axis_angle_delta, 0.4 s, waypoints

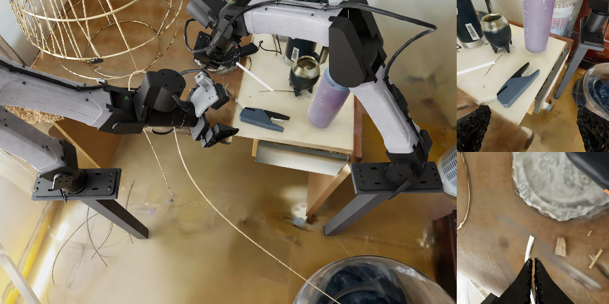R 320 76 77, 23 37 -90, -16 -90 -41, 5. L 117 16 130, 25 -84 -48, -96 -29 2, 89. Camera -280 5 748, 44 1 -90, -1 -100 -2

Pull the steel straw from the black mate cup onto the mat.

right position: -0.5 1.5 -4.1; rotation: -0.37 0.88 -0.30 7.8; gripper: 0.0
left position: -0.6 0.5 -0.2; rotation: 0.50 -0.21 -0.84 2.6; gripper: 8.9
